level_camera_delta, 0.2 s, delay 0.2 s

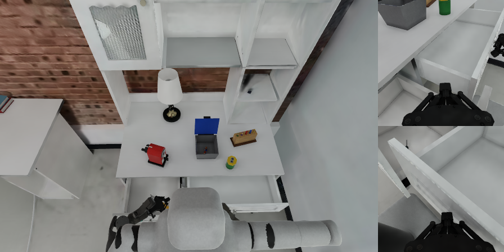R 147 1258 275, -60 58 55, 68 0 73, 0. L -101 1160 318, 80 28 54, 54 7 -84, 0. Camera 1195, 1 82 57, 100 -1 0

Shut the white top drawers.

R496497547501511500500 L480534463492495505500
